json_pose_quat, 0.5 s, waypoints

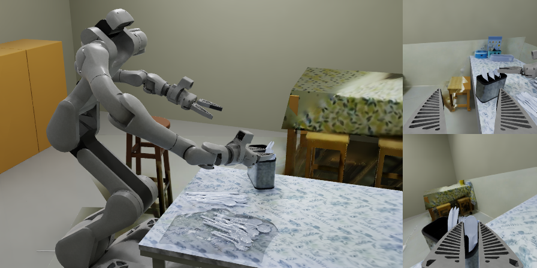R 632 61 153, 45 86 -25, 86 -49 -16, 30. L 350 250 241, 95 -2 -32, -2 -100 1, 119. Camera 980 -1667 873, -32 88 -34, 94 34 0
{"right": {"position": [0.632, 0.061, 0.153], "rotation": [0.360, -0.708, -0.353, -0.494], "gripper": 0.030}, "left": {"position": [0.350, 0.250, 0.241], "rotation": [0.009, 0.814, -0.006, 0.581], "gripper": 0.119}}

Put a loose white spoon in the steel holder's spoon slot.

{"right": {"position": [0.631, 0.061, 0.153], "gripper": 0.045}}
